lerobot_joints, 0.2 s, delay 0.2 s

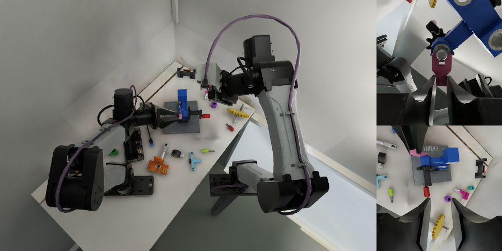R joints 5 62 76 -74 -43 -77, 212 -94 273, 30 71 -63, 93 -8 35, 30. L joints -6 65 19 9 62 -100, 205 15 158, 29 -92 -28, 71 1 71, 15. Camera -192 -8 837, 47 -2 -88, -2 -100 1
{"right_j1.pos": 5.5, "right_j2.pos": 61.6, "right_j3.pos": 76.0, "right_j4.pos": -74.3, "right_j5.pos": -43.2, "right_j6.pos": -77.0, "right_grip.pos": 34, "left_j1.pos": -6.3, "left_j2.pos": 64.6, "left_j3.pos": 19.2, "left_j4.pos": 9.5, "left_j5.pos": 61.7, "left_j6.pos": -100.4, "left_grip.pos": 18}

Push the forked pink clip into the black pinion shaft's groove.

{"right_j1.pos": 5.5, "right_j2.pos": 61.7, "right_j3.pos": 76.0, "right_j4.pos": -74.3, "right_j5.pos": -43.2, "right_j6.pos": -77.0, "right_grip.pos": 35, "left_j1.pos": -6.6, "left_j2.pos": 64.2, "left_j3.pos": 18.7, "left_j4.pos": 10.0, "left_j5.pos": 60.3, "left_j6.pos": -101.1, "left_grip.pos": 0}
